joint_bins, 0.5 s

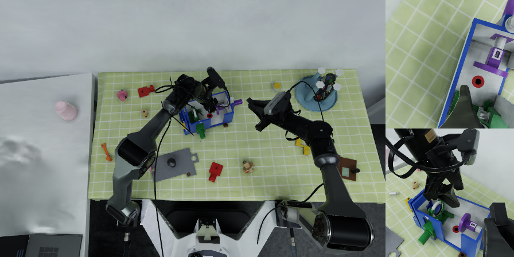R joints -4 73 -46 80 50 -98, 333 -162 265, 61 69 -40, 73 -68 -6, 11. L joints -35 119 -111 -6 62 22, 411 -18 160, 25 -30 -92, -83 -56 -4, 50. Camera -4 -1 999, 33 5 -94, 0 -100 -6

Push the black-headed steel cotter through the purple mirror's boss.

128 128 128 128 128 128 0 142 123 123 64 140 117 95
